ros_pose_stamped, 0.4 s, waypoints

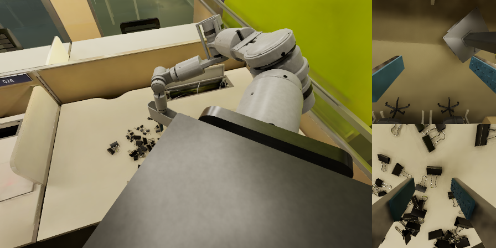R 387 -493 72, 1 0 -100, -99 12 -1, 52. L 414 411 400, -4 -5 -100, -66 -74 6, 94. Base. Head -63 52. Camera 28 -58 861, 29 -53 -80, -89 -46 -2
right_pose: {position: {x: 0.3866, y: -0.4927, z: 0.0724}, orientation: {x: -0.664, y: 0.748, z: -0.002, w: 0.003}}
right_gripper: {position: 0.0519}
left_pose: {position: {x: 0.4139, y: 0.4109, z: 0.4002}, orientation: {x: 0.934, y: -0.356, z: -0.008, w: 0.029}}
left_gripper: {position: 0.0940}
base: {forward: 0.0000, left: 0.0000, turn_left: 0.000}
head: {pan: -1.100, tilt: 0.906}

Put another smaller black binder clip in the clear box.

right_pose: {position: {x: 0.3855, y: -0.4947, z: 0.0686}, orientation: {x: -0.664, y: 0.748, z: -0.002, w: 0.003}}
right_gripper: {position: 0.0463}
left_pose: {position: {x: 0.4134, y: 0.4104, z: 0.4003}, orientation: {x: 0.934, y: -0.356, z: -0.009, w: 0.028}}
head: {pan: -1.096, tilt: 0.906}
